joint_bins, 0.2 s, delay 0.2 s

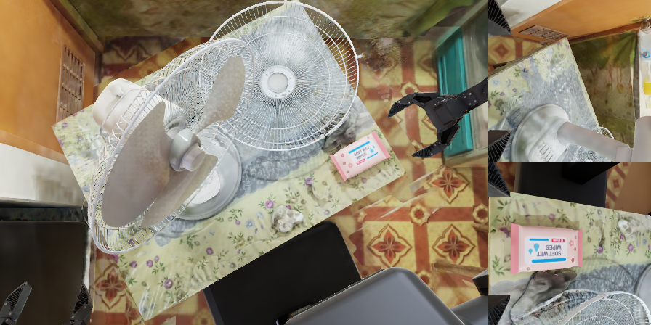R joints 3 -59 11 -72 -6 -30 79, 308 -378 86, -8 61 -79, 99 14 0, 108. L joints 58 23 58 -136 33 32 -47, 261 439 255, 75 -31 -59, -38 -92 0, 108. Camera 231 61 1047, 15 -6 -99, -35 -94 0

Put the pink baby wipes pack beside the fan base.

125 135 132 129 136 129 124 255 128 128 128 128 128 128 128 255
